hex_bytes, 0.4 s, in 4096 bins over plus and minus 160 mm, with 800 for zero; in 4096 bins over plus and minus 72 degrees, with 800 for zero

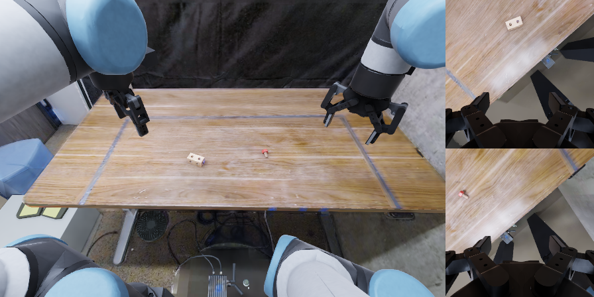R 284 325 360, 0 100 -2, 74 -1 -67, 85. L -214 311 379, 0 100 2, 72 1 -69, 85. Camera 630, -1 72 69, 100 1 0

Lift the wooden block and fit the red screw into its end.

87C6CD8BD7D886B9506368D87BB8EA7E98588CC515
